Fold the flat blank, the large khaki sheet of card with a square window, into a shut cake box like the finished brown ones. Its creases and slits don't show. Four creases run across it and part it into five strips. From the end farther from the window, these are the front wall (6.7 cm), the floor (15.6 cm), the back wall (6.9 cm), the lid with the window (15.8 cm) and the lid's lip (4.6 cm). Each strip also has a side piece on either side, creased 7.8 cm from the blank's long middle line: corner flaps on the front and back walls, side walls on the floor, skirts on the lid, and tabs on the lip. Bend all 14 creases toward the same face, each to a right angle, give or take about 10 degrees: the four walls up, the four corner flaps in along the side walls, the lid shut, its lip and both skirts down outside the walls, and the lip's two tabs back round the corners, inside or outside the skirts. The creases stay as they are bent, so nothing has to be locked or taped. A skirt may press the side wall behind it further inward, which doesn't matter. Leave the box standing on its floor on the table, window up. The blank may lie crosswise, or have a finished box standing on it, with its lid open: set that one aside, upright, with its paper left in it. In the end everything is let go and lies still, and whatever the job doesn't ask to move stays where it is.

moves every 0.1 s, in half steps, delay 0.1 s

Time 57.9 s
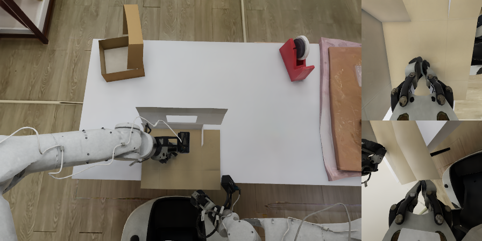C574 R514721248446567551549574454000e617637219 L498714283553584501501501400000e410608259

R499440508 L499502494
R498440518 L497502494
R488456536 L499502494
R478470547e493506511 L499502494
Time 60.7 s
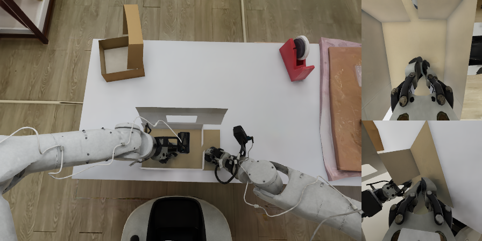C574 R525712284440567544554575460000e621628221 L498714282554584501500501400000e410608259

R516500502 L500502496
R530500500 L498502496
R536498498502486502514 L498502496
R531498490502472504507 L500502496
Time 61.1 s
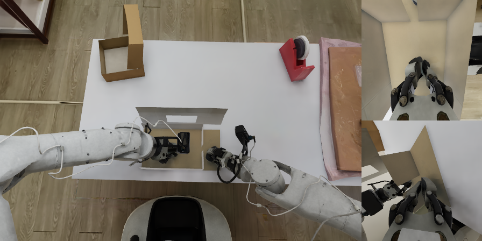C574 R527711284436565541554576463002e622627219 L498714282554584501500501400000e410608259

R533500492504470503507 L500502496
R531500492504472503500e504498487 L498502496
R531500492504470503505e503502492 L498502496
R529500492504470503500 L500502496
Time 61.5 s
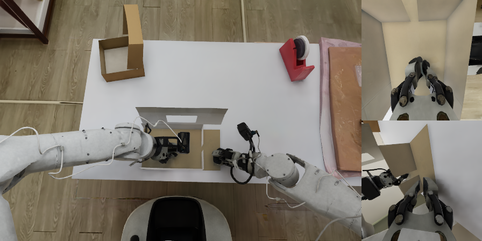C574 R532711281427562529558578477008e623625218 L498714282554584501500501400000e410608259

R530502494502472504506 L500502496
R528498495502470504505 L498502496
R527498493504468503507 L498502496
R526498495504472503505 L500502496
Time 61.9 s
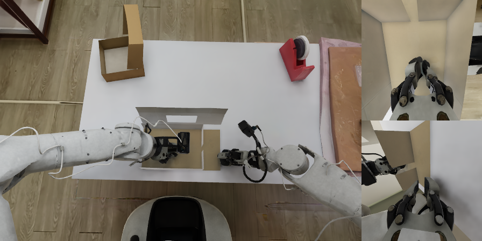C574 R537710279420559512558581492015e623625219 L498714282554584501500501400000e410608259

R518502498502484502500 L500502496
R510508501 L498502496
R504512500 L498502496
R504516498 L500502496
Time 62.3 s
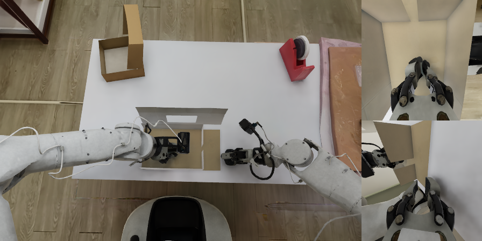C574 R540711278418557505557582499018e621626221 L498714282554584501500501400000e410608259

R504516498 L500502496
R506516497 L498502496
R506516497 L498502496
R504512498 L500502496
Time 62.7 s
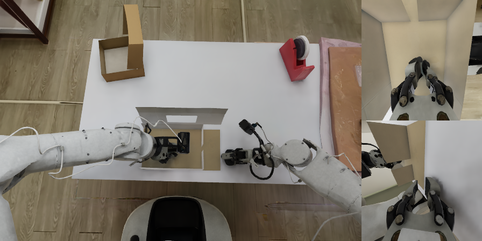C574 R541713278418557505557582499018e621627222 L498714282554584501500501400000e410608259

R502506498 L500502496
R502504498 L498502496
R501504496 L498502496
R501504496 L500502496
R502504498 L500502496
R502504498 L498502496
R502504498 L498502496
R502504498 L500502496
R492502497 L500502496
R481502496 L498502496
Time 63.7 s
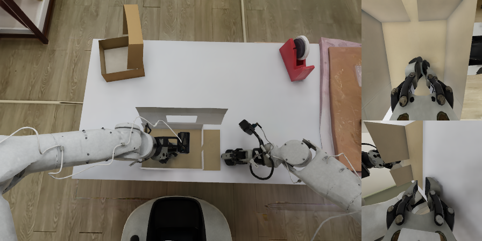C574 R540714279418557505557582499018e621627222 L498714282554584501500501400000e410608259

R477502497 L498502496
R480502498 L500502496
R488498499 L500502496
R492494499 L500502496
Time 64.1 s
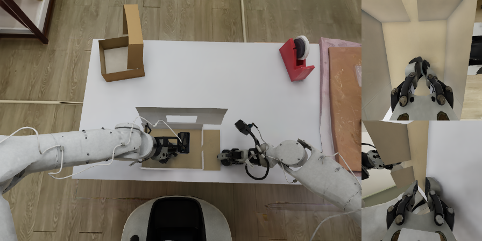C574 R537714278418557505557582499018e620628223 L498714282554584501500501400000e410608259

R490486499 L500502496
R486480502 L498502496
R484470504509508493500 L498502496
R487462506518518482500 L500502496
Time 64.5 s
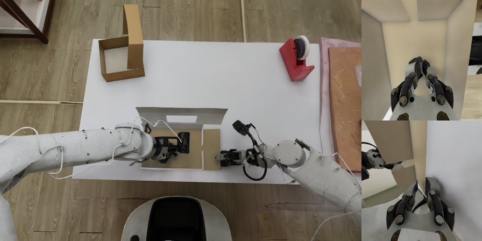C574 R535712278420559506559581498018e621627222 L498714282554584501500501400000e410608259

R476448501516516484507 L500502496
R462442501513512490507 L498502496
R452448504509508495511 L498502496
R450454502506502497507 L500502496
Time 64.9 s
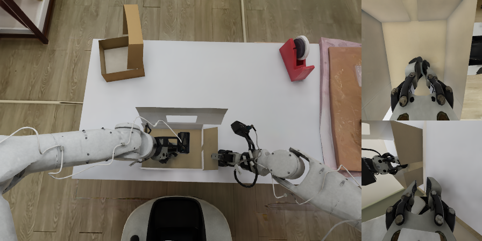C574 R530705278428567520568574498026e624623218 L498714282554584501500501400000e410608259

R444464503502500500506 L500502496
R438472504 L500502496
R460482503e489518511 L476484503498498500500
R484488502e496512499 L453466510
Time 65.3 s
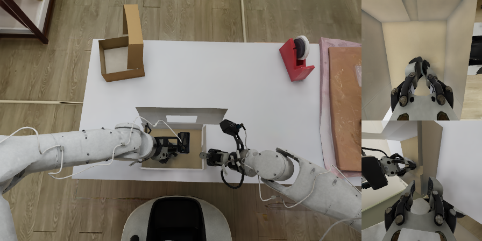C574 R520699278429567522569573499032e622624220 L497714282553585500500500400000e409607258

R498496502 L446454523
R516472502 L456462521495486495500
R532446502 L459474513489476491500
R533446508 L468484506491480493500e456506473
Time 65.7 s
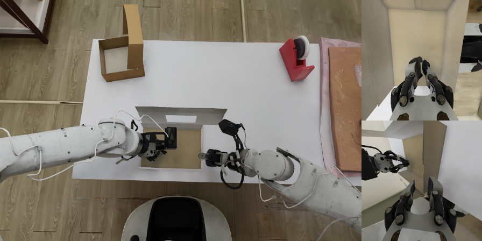C574 R522695277429567521569573498032e623623219 L486708284555584500509494401000e399603254

R511472507510488497495 L466484506489478491500e454508469
R496490502517476494495 L460482505484472488500
R490494503521472493491 L449482508484468488500
R492498501519470492494 L450480506484468488500
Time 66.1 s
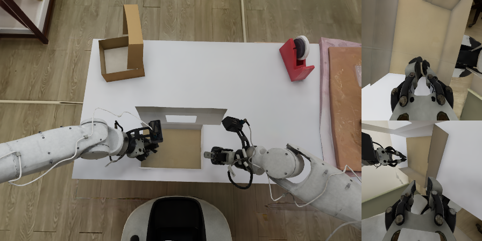C574 R524692278429568518570569515026e624621218 L477706284559580502527483405000e390604247

R492496501519470492491 L448482506485468490500
R490496503519470492493 L448482506485468490500
R490496503519470492490 L460486499485468490500e458508453
R490496503519472492493 L469490492485468490500e464512454
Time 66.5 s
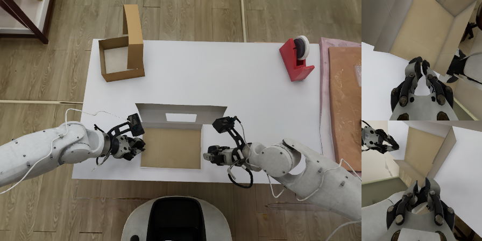C574 R522692277430571512569561540016e623621221 L467704284564577507546469417000e382604239

R492498503519472492493e491512511 L484492482482468488500
R492498501519470492495e492512513 L491494479482468488500
R490496501519470494489 L495496476484468488500
R490496501519470492492 L495498474485468490500
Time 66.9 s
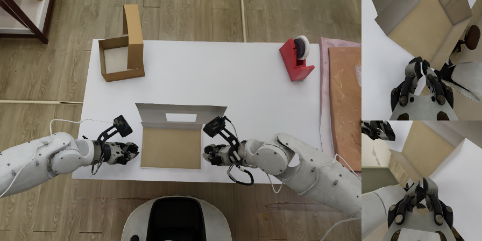C574 R521692277433574507562551559004e621623224 L464704280567573511559457432000e377605232

R483498506519472492500 L495500472483468490500
R475500511519470492500 L495498474484468488500
R471500514519470492500 L493498475485468490500
R470500516519470492500 L493498473483468490500
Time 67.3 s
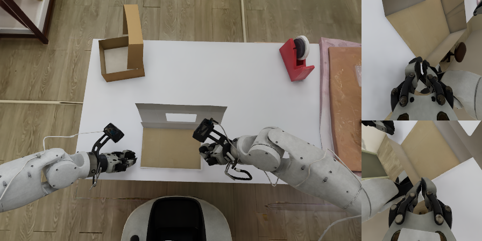C574 R517693278437578503549536580000e617623231 L462704273569570519570444456000e373607224

R467500514519470492500 L495498472484468488500e483510458
R469502514519470492500 L493500475485468490500e483510458
R469502514519470492500e470514532 L493498475483468490500
R469502514519470492500e469514530 L495496476485468490500
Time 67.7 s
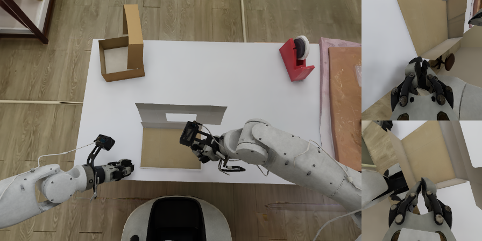C574 R512695281443582501531521593000e611625238 L461705267568568526573434481000e370608217

R465500514517470494500 L493498477485468490500
R467500514519472492500 L493500473483468490500
R471526514517476492500 L499502478485470490500
R471552510511480495500 L510504481485472490500
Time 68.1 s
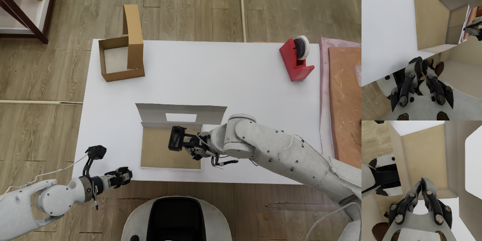C574 R506696283447585501515509598000e606627243 L460705262567567532570429503000e368608213

R480548504506488497500 L511504489489480493500
R482550502506490497500 L528510497491484495500
R482556504506490497500e472536503 L543514503491482495500
R482558500504490498500e470540502 L548512500493484495500
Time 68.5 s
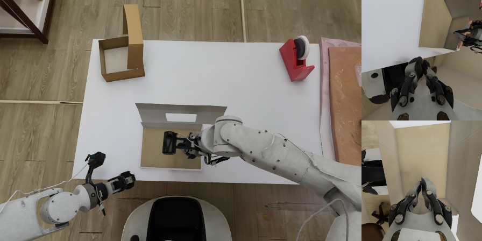C574 R502707285449586501505502600000e600630246 L463708259565567536565427520000e369610214

R484542502502494500500 L536508502495488495500
R490520501 L532508502495490495500e512530513
R496508500 L529508507496488497500e511530511
R498504500 L525506505496490497500
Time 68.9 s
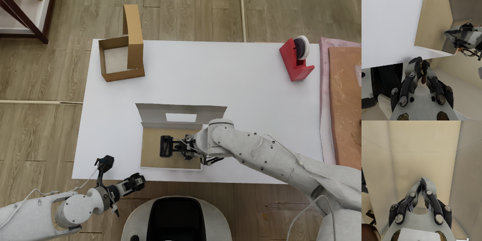C574 R500714285450587501502500600000e596635246 L471710259563567539560426529000e372616219

R498504500 L521504506498492498500
L515504508500492498500
R498502500 L515502508500494498500
L511502509498494498500
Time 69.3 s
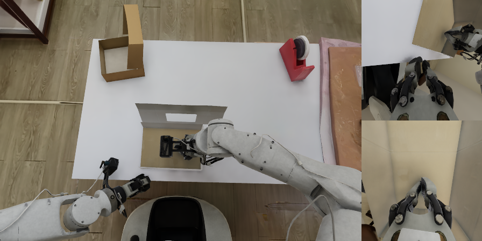C574 R500715285450586501502500600000e596636246 L475712258562567540557426535000e374620221

R500504500 L511500509
R500504500 L511500509500496500500
R500506498 L509500509500494500500
R502506498 L505498507
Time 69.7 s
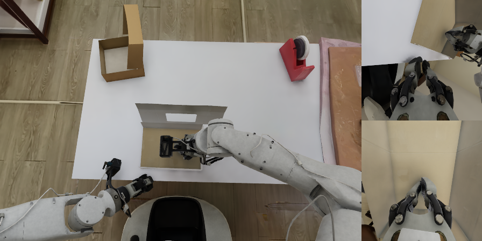C574 R499715286449586501501500600000e596636247 L477713258562567541555426538000e375622223

R502504498 L501498508
R502504498 L501496508
R502504498 L501496508
R502504498 L499496508
R502504498 L499496510
R502504498 L499496508
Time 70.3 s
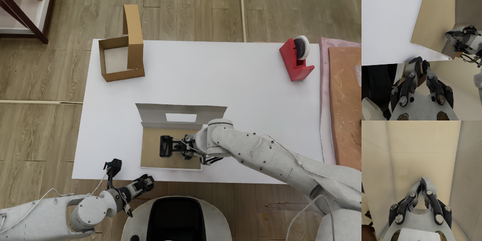C574 R499715286449586501501500600000e596636247 L477713259561567541555426539000e376622223

R502504498 L499498504
R502504498
R502504498
R502504498
R502504498 L491496525500502500500
L484494548
L484490568
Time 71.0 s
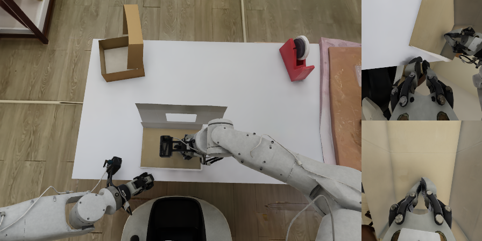C574 R499715286449586501501500600000e596636247 L477712261562567541555426538000e376622224

L492490567
L500492566
L502494566
L512498565
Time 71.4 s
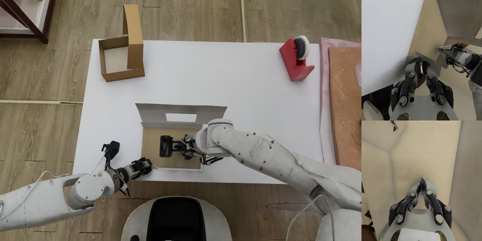C574 R499715286449586501501500600000e596636247 L475711274562567541555426538000e377620227

L522502564e523522523
L527504543e520524518
L527506523
L519506504
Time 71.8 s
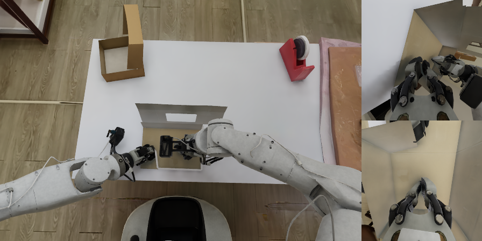C574 R499715286449586501501500600000e596636247 L479711285561567542556426538000e380623231

L508504499
L486504498
L469502498
L455500512503514494500
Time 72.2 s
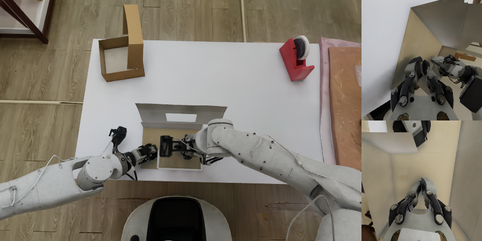C574 R499715286449586501501500600000e596636247 L479711286562567541555426538000e381624232

L451498526504526487500
L438500540506526487500
L438500540506526487500
L440502540507526489500
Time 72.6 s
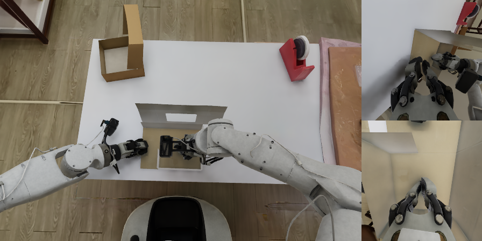C574 R499715286449586501501500600000e596636247 L470710290575559531553419525000e379621230

L445502543507524489500e516520512
L471502558505518491500e531530526
L489506572503512494500
L504504566501510494500
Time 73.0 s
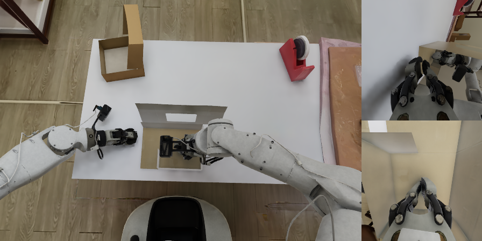C574 R499715286449586501501500600000e596636247 L462709302584551519549414513000e385625235

L500504566501510496500
L501504570503512496500
L500504568503510496500
L528512545
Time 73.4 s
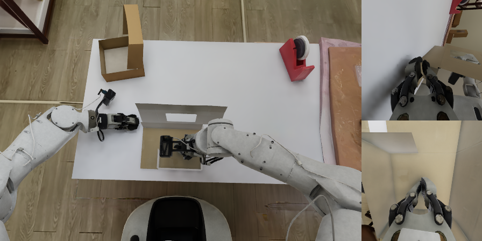C574 R499715286449586501501500600000e596636247 L463709315587547513546412507000e397631244

L553522524
L572522509
L536512479e492512487
L500504450e446498466
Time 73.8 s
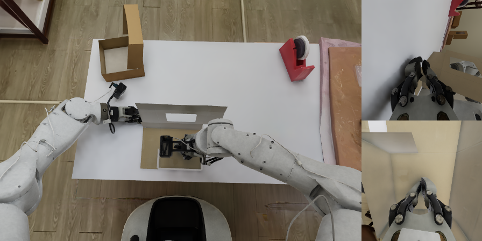C574 R499715286449586501501500600000e596636247 L473712317587548512547412507000e404634247

L490496437
L506496433
L522498433
L529498438
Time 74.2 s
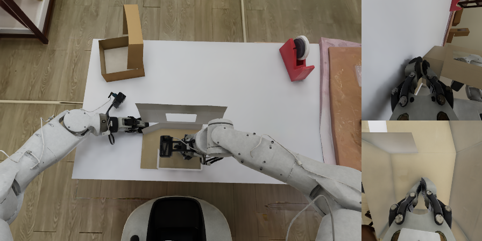C574 R499715286449586501501500600000e596636247 L472711308587547514547412507000e395633241

L542498445
L546498450
L542498461e492510485
L531498470e494510487
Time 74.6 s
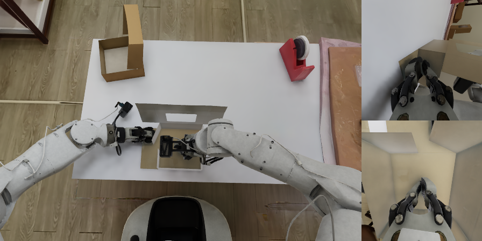C574 R499715286449586501501500600000e596636247 L480711298587547513547412507000e391631238

L516498484
L505500491
L484504498
L469504498
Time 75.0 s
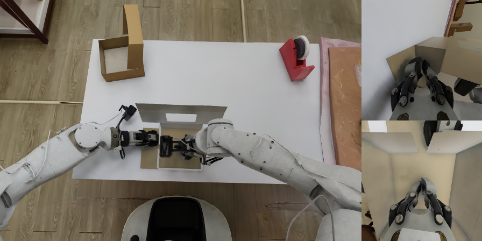C574 R499715286449586501501500600000e596636247 L482710296587547513546412507000e389632236

L455504475501506506514
L452502452501512510510
L455498445499512510507
L462498450499512510509
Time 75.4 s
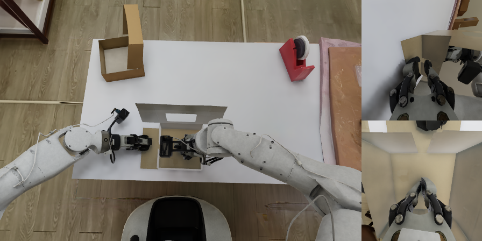C574 R499715286449586501501500600000e596636247 L473710289585552508551414504010e385629233

L467500458501512508509
L471498463501510508506
L476500471499506506500e483494478
L481498476499506504500e487498479
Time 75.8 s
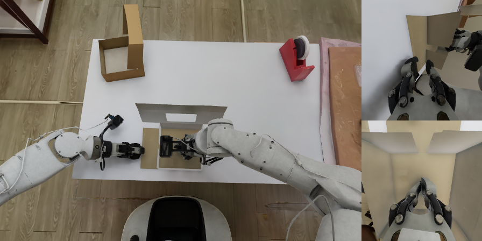C574 R499715286449586501501500600000e596636247 L466710282582556503557418500018e380625229

L488500481
L493508489
L497514492
L495516495
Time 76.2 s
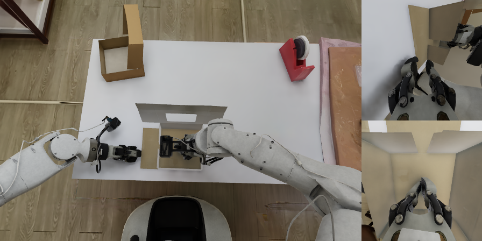C574 R499715286449586501501500600000e596636247 L464710280582557502557418499018e379625227

L497516494
L498518496
L498518496
L499512494
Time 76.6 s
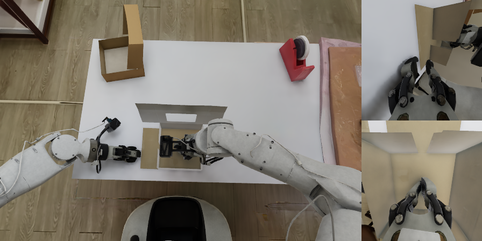C574 R499715286449586501501500600000e596636247 L464713281582557502557418499018e380626228

L499508494
L501504494
L501504494
L501504496
L501504496
L500502496
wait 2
R502502498 L510502497
L520502498
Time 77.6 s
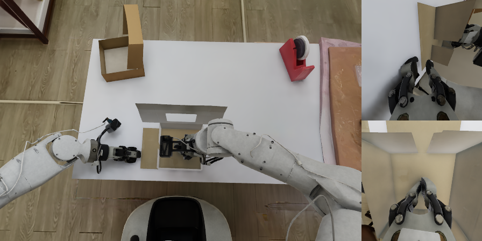C574 R499715286449586501501500600000e596636247 L464714280582557502557418499018e380627228

L522502497
L520502498
L514498498
L510494499
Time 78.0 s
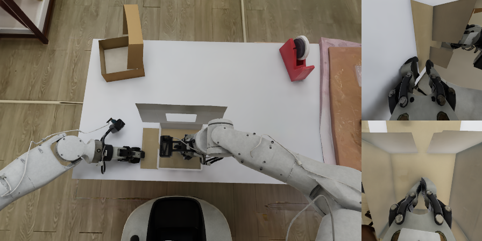C574 R499715286449586501501500600000e596636247 L468714280582557501557418499018e381627229

L510488501
L514482502
L515468504509492509500
L513456504518482518500
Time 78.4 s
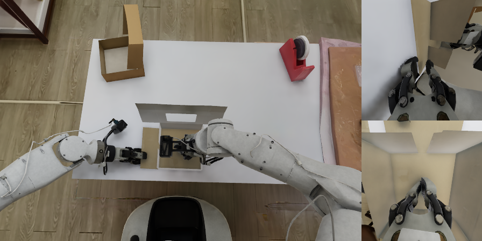C574 R499715286449586501501500600000e596636247 L470712279580560504560420500019e380626228

L524444501518484516507
L538442497513488510507
L548448500509494505510
L552454500504498501507
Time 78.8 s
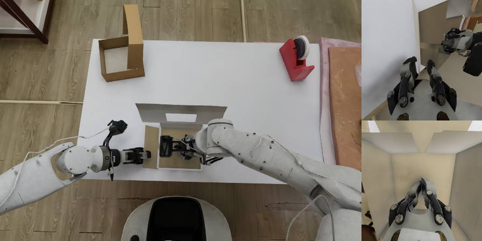C574 R499715286449586501501500600000e596636247 L474704279572567517568427500026e376622225

L557464503504500500505e514518512
L561472503e518524516
R506472497 L538486499
R512444499 L516492500
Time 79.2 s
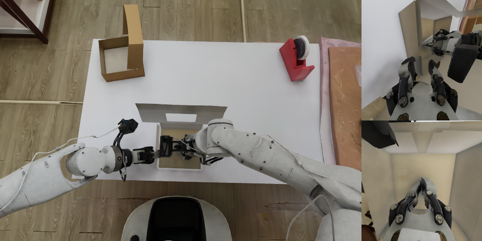C574 R500714284450587500501501600000e597635246 L485698279572567518568427498032e378624227

R509430505 L502496504
R515420506502500504514 L480466504
R522410499502500504506 L460436505
R539434493503502510516e550486462 L449434524501500490487
